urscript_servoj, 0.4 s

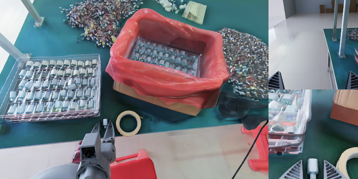R joints -83 -47 -2 -117 50 -24 -23, 476 -349 24, 77 -3 -64, 1 -100 5, 34. L joints 128 -4 -9 -164 -5 16 -5, 341 273 276, 94 3 -35, 2 -100 -3, 119. Camera 365 -429 547, 45 -10 -89, -10 -99 6
servoj([-1.4448, -0.8249, -0.0389, -2.0334, 0.8812, -0.4142, -0.4050]) # right
rq_move(183) # right
servoj([2.2292, -0.0670, -0.1643, -2.8565, -0.0811, 0.2865, -0.0957]) # left
rq_move(3) # left

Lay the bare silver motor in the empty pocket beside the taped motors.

servoj([-1.4253, -0.8247, -0.0566, -2.0110, 0.8641, -0.4044, -0.3934]) # right
rq_move(194) # right
